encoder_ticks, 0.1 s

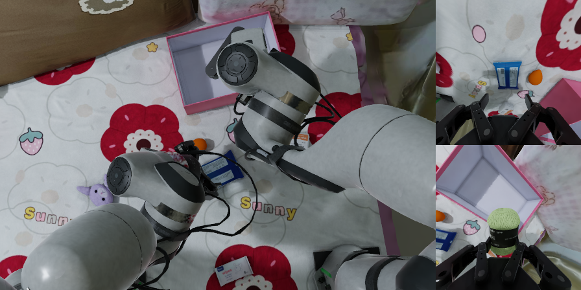R joints -6 -1 34 -138 -32 140 6, 481 -114 180, 29 -25 -92, 67 -64 38, 59. L joints -26 -7 -21 -162 -101 165 -61, 288 30 82, 15 -47 -87, 94 35 -3, 89. Camera 113 26 1111, 22 -2 -97, -7 -100 0
1982,2035,2438,478,1683,3636,2119,59,1750,1964,1806,204,896,3923,1349,89

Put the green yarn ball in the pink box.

1988,2135,2441,599,1651,3535,2281,29,1750,1964,1806,204,896,3923,1349,90
